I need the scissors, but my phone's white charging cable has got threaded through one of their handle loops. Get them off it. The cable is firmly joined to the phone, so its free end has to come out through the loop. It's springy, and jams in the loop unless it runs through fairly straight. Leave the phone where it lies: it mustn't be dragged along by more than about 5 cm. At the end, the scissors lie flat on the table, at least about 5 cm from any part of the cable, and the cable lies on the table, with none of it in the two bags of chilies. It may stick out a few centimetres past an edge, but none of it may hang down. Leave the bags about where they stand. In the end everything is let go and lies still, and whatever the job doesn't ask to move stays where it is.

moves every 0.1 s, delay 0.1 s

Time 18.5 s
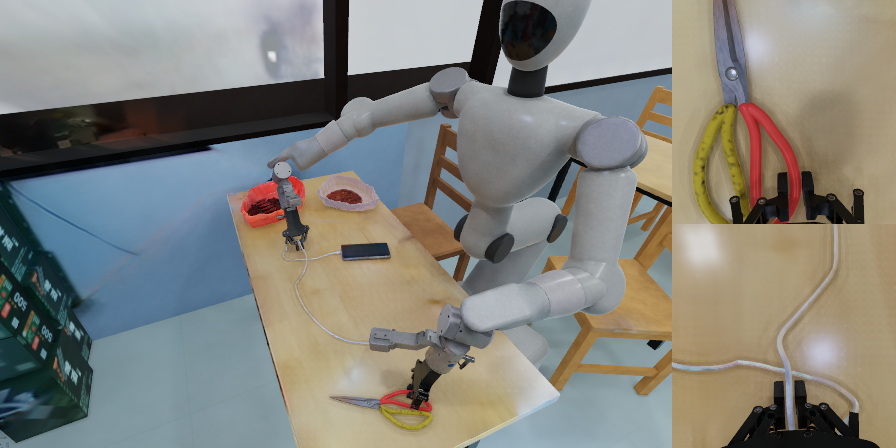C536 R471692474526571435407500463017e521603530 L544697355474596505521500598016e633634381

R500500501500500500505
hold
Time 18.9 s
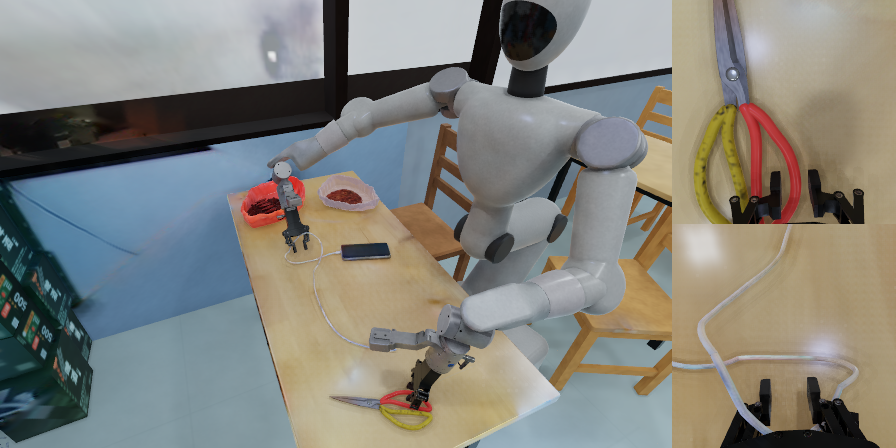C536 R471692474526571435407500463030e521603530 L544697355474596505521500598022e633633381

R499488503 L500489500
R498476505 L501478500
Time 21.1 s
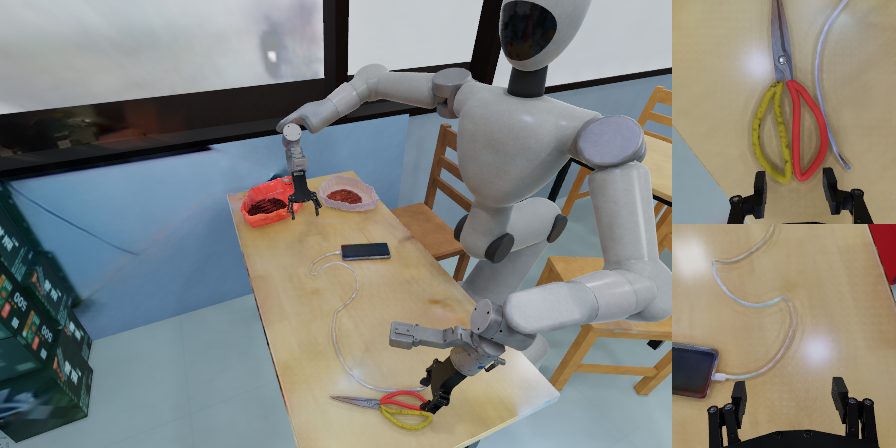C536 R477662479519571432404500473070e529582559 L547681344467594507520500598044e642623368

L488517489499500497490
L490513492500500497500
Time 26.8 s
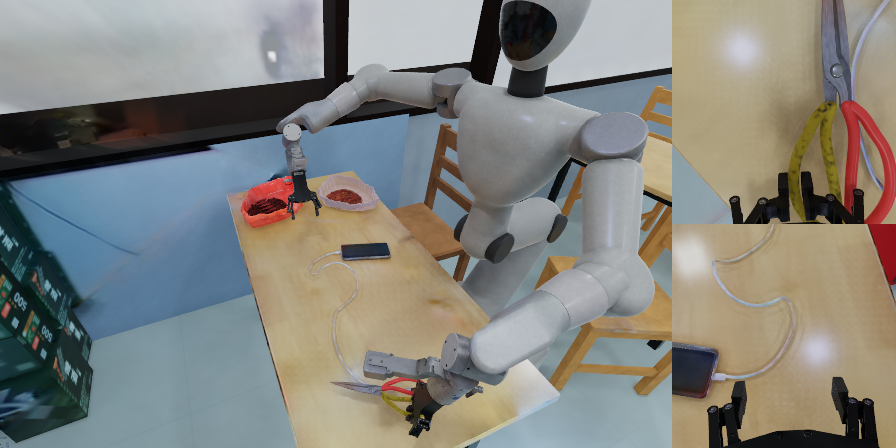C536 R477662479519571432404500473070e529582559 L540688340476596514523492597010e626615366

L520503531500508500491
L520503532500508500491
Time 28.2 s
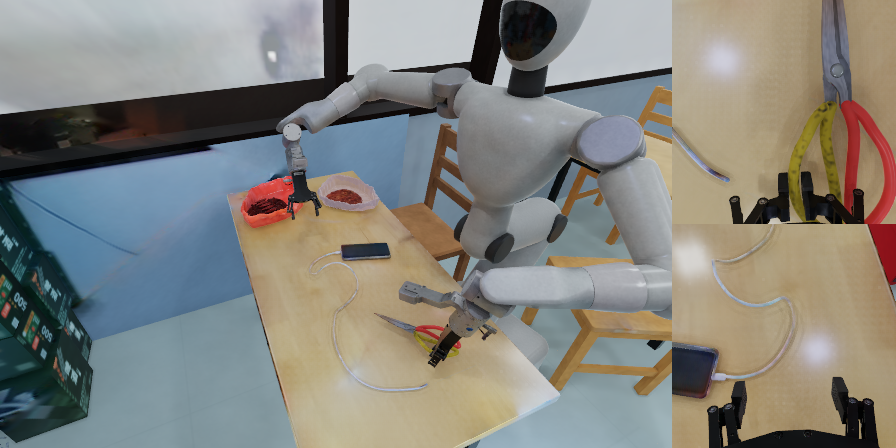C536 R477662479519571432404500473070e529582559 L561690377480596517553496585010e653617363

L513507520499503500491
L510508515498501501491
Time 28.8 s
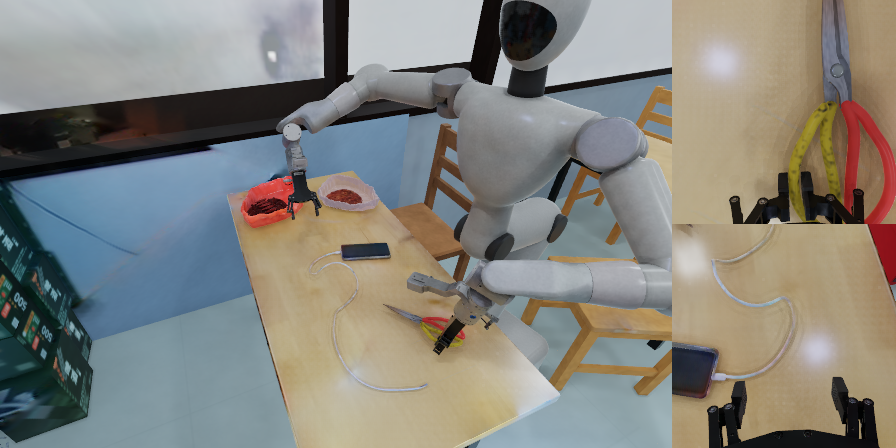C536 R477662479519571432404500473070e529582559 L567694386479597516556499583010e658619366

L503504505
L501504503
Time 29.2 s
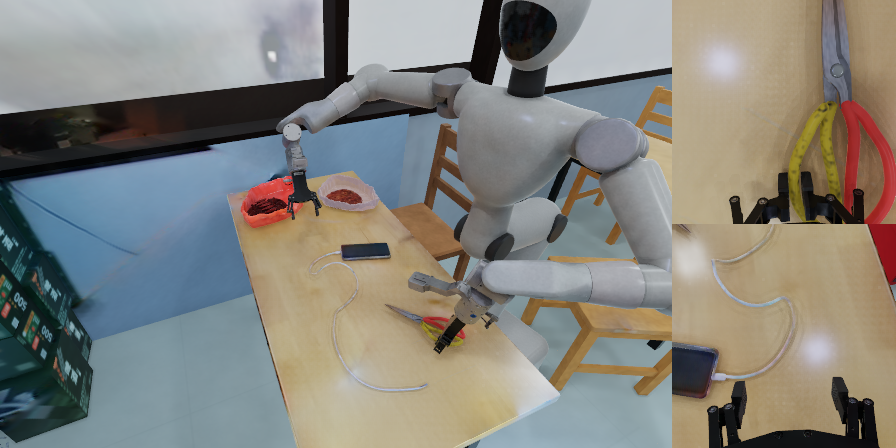C536 R477662479519571432404500473070e529582559 L568696388479596515556499583010e659620366

L501506500
L500503500
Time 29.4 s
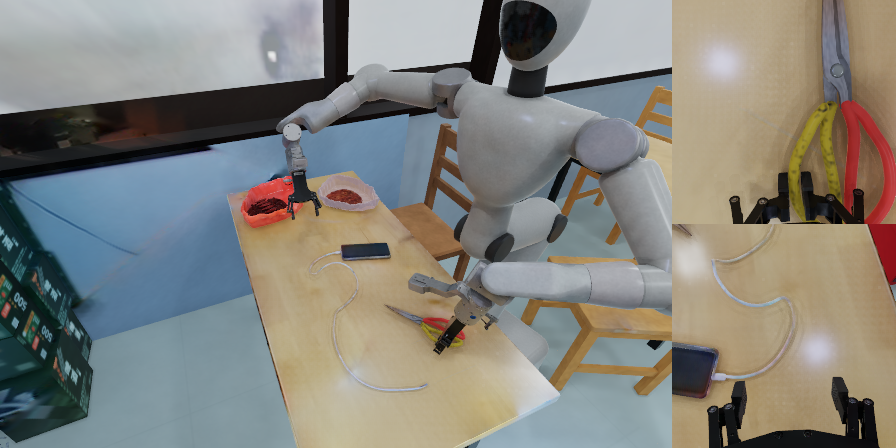C536 R477662479519571432404500473070e529582559 L568697388479596515556499583010e659621367

hold
hold
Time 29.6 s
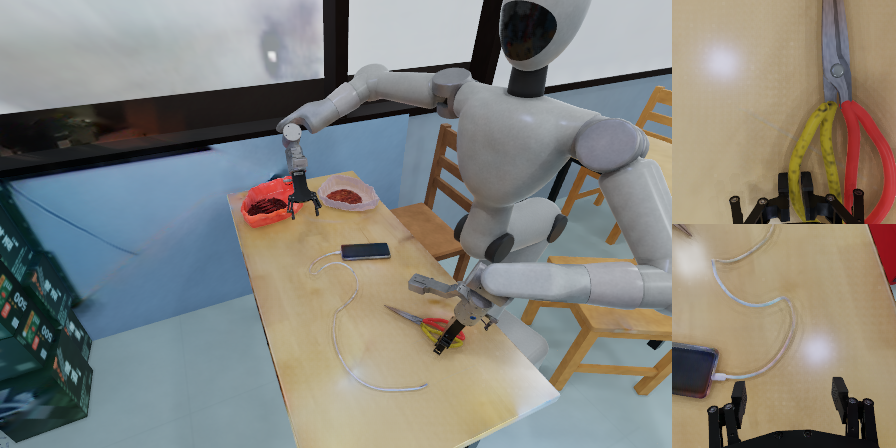C536 R477662479519571432404500473070e529582559 L568697388479596515556499583010e659621367

hold
L500500500499501500514
L500500500499500500514
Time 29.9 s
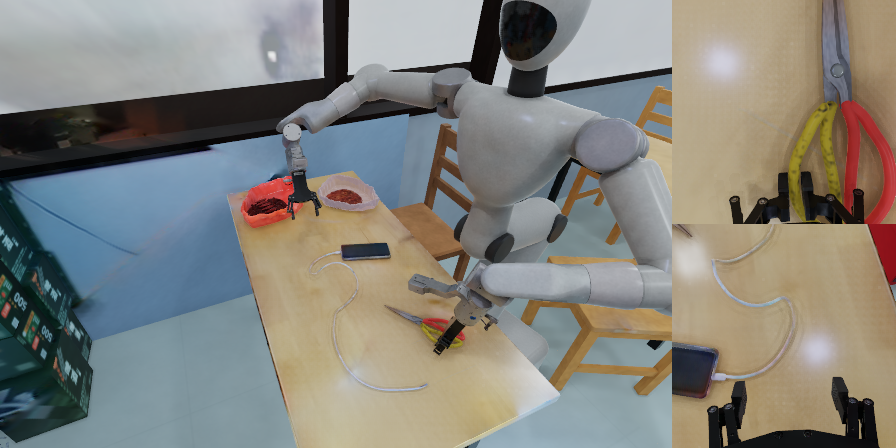C536 R477662479519571432404500473070e529582559 L568697388479597515556500583011e659621367

L499500501500500500511
hold
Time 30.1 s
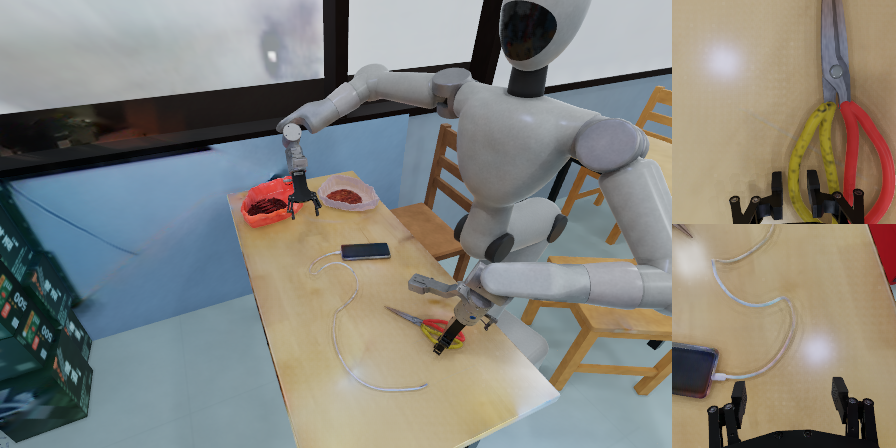C536 R477662479519571432404500473070e529582559 L568697388478597515556500583021e659621367

hold
hold
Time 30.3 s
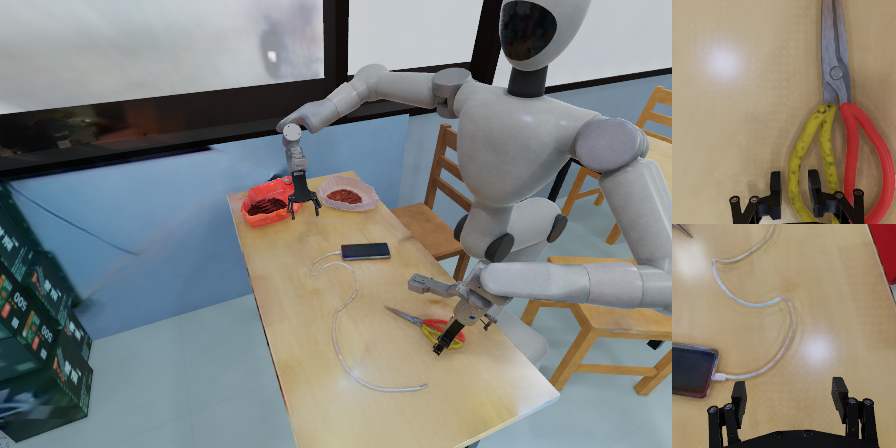C536 R477662479519571432404500473070e529582559 L568697388478597515557500582022e659621367

hold
L501488499
L501477499
L503465491502500505519
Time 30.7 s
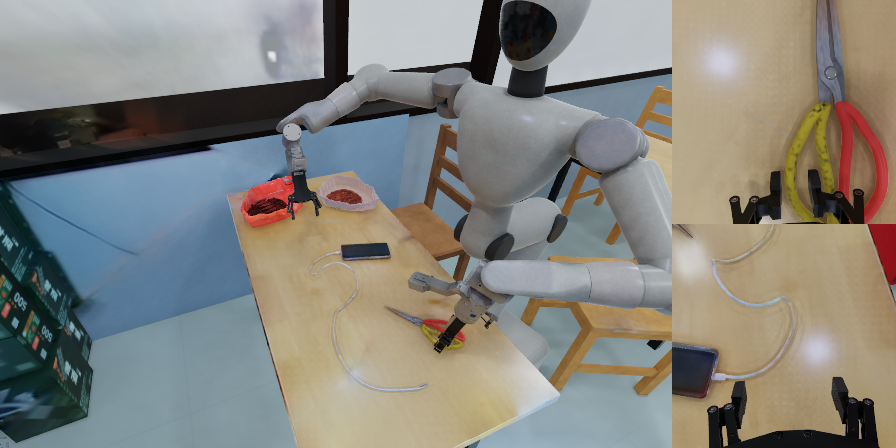C536 R477662479519571432404500473070e529582559 L568695388479597515557499582022e659620366

L505458484504500508519
L511456477505499509532
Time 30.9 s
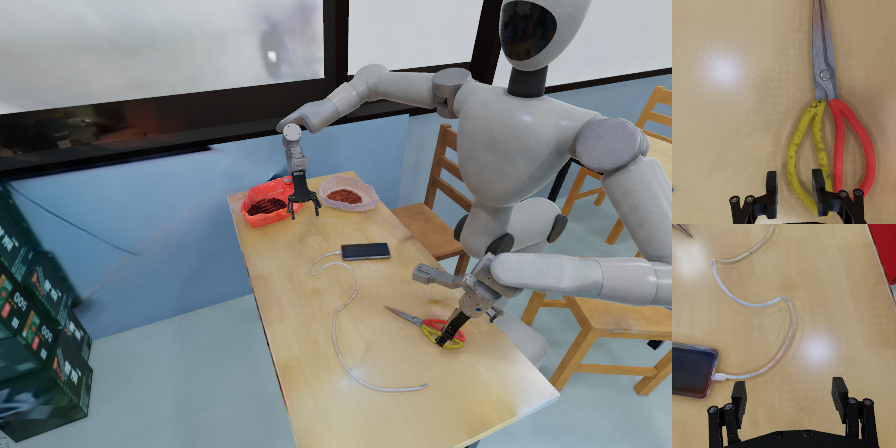C536 R477662479519571432404500473070e529582559 L568687387475595518557500582033e663616365

L511455478506500510523
L511465481504500507523
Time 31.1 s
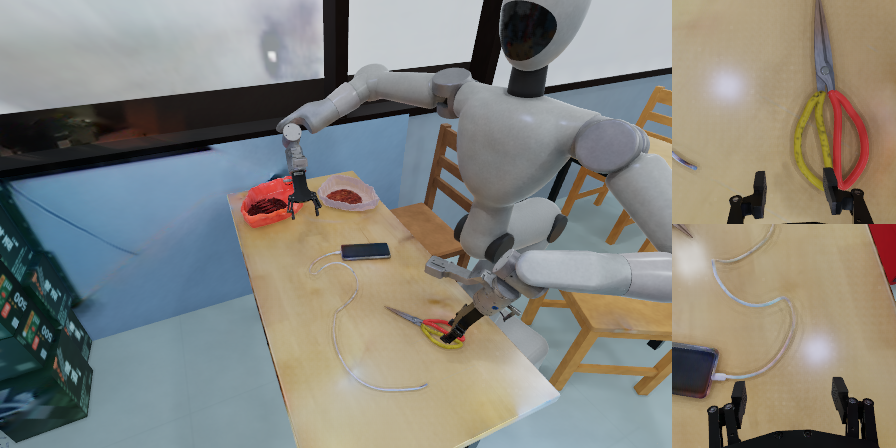C536 R477662479519571432404500473070e529582559 L570677383468592523557500582053e669611363

L508475485502499505512
L504488493501499502507
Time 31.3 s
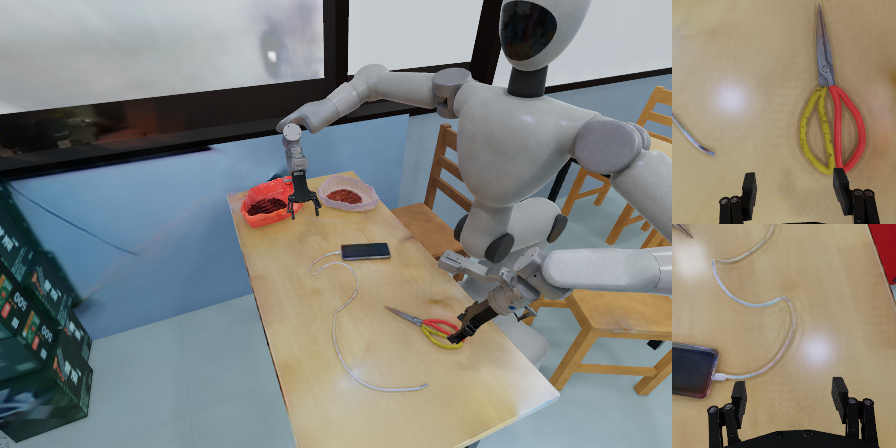C536 R477662479519571432404500473070e529582559 L572670379463589525557500582066e674606363

L502498496
hold
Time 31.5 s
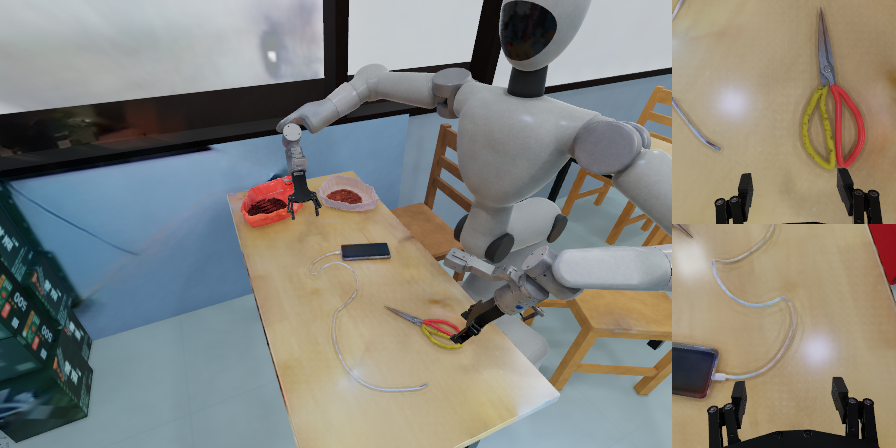C536 R477662479519571432404500473070e529582559 L572668378462589526556500583070e676605362

hold
hold
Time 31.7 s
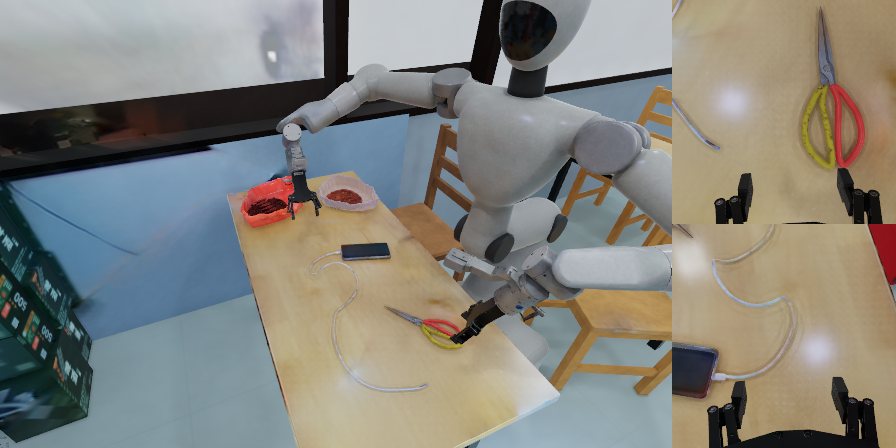C536 R477662479519571432404500473070e529582559 L572668378462589526556500583070e676605362

hold
hold
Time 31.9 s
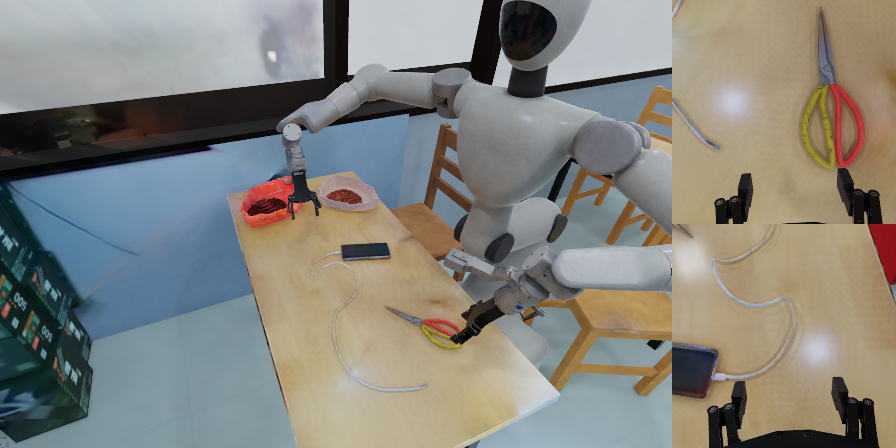C536 R477662479519571432404500473070e529582559 L572668378462589525556500583070e676605362

hold
hold
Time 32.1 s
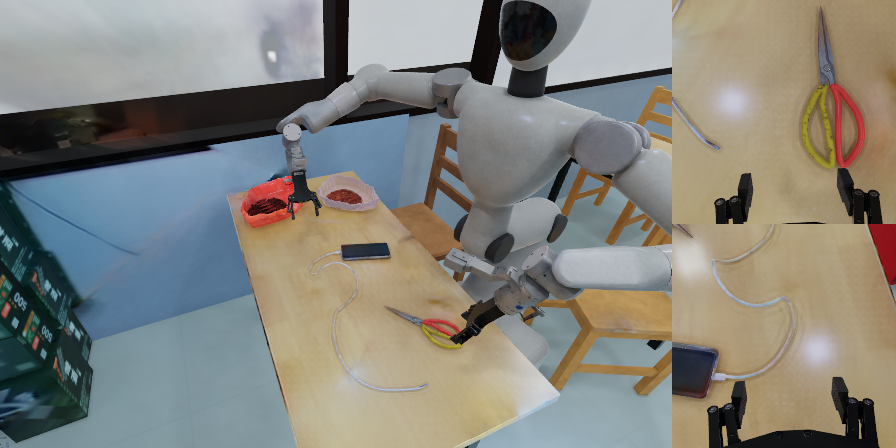C536 R477662479519571432404500473070e529582559 L572668378462589525556500583070e676605362

hold
hold
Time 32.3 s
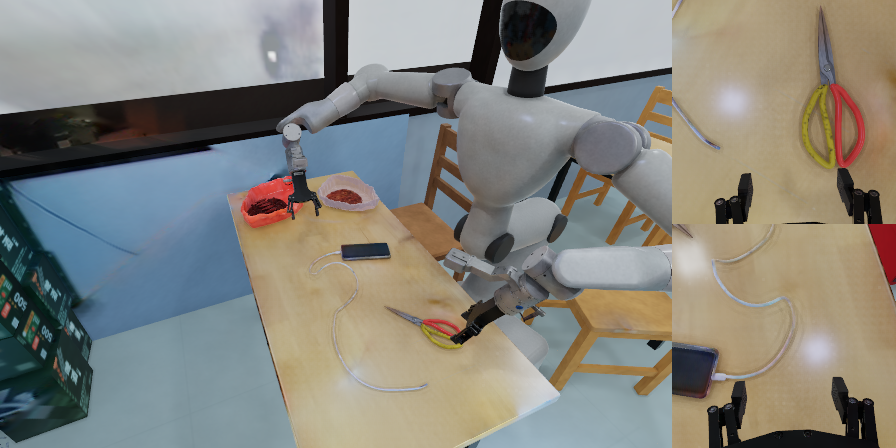C536 R477662479519571432404500473070e529582559 L572668378462589525556500583070e676605362

hold
hold
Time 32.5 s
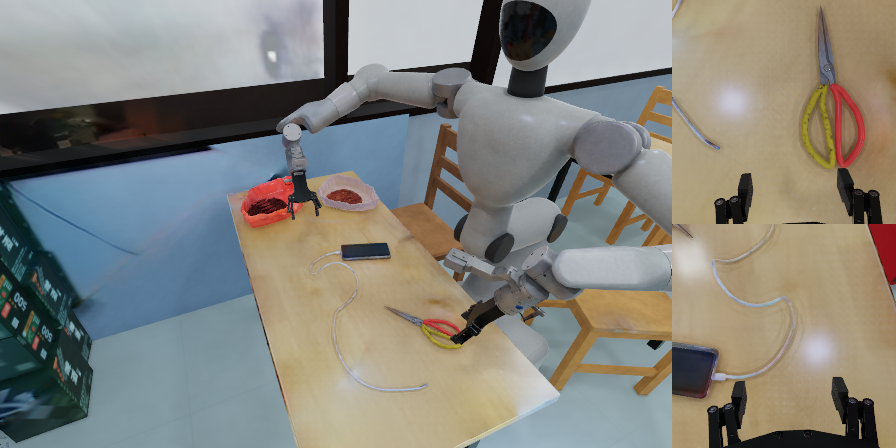C536 R477662479519571432404500473070e529582559 L572668378462589525556500583070e676605362

hold
hold
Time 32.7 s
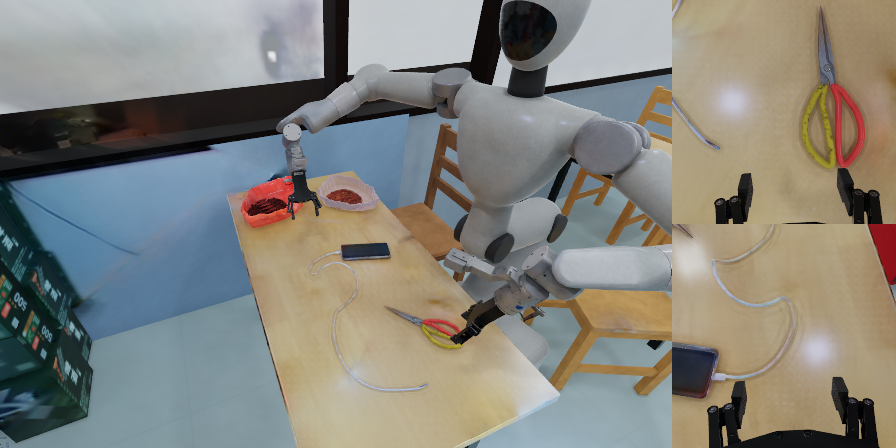C536 R477662479519571432404500473070e529582559 L572668378462589525556500583070e676605362

done
